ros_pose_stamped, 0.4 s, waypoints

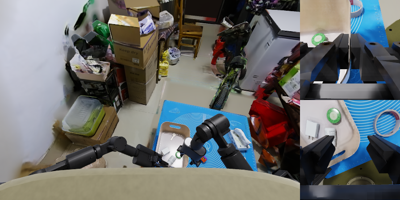R 369 -196 181, 6 -4 -100, -67 -74 -1, 48. L 355 -84 113, -11 -76 -64, -97 22 -11, 3. Base. Camera 121 0 969, 64 0 -77, 0 -100 0
right_pose: {position: {x: 0.3695, y: -0.1964, z: 0.1807}, orientation: {x: 0.933, y: -0.358, z: 0.036, w: 0.006}}
right_gripper: {position: 0.0476}
left_pose: {position: {x: 0.3553, y: -0.0837, z: 0.1130}, orientation: {x: 0.546, y: -0.721, z: 0.302, w: 0.302}}
left_gripper: {position: 0.0025}
base: {forward: 0.0000, left: 0.0000, turn_left: 0.000}

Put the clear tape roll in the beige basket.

right_pose: {position: {x: 0.3281, y: -0.2783, z: 0.1264}, orientation: {x: 0.942, y: -0.317, z: 0.107, w: 0.033}}
right_gripper: {position: 0.0485}
left_pose: {position: {x: 0.3550, y: -0.0839, z: 0.1130}, orientation: {x: 0.546, y: -0.721, z: 0.302, w: 0.302}}
left_gripper: {position: 0.0000}
base: {forward: 0.0000, left: 0.0000, turn_left: 0.002}
